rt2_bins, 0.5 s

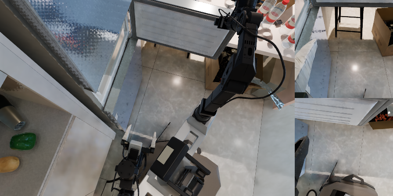R 139 -613 124, 26 -55 -79, -90 -43 0, 101. L 173 -44 18, 36 -91 -21, -93 -37 0, 100. Camera 90 31 808, 18 -25 -95, -81 -59 0

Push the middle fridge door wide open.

1 128 128 128 128 128 128 0 128 128 128 128 128 128 0
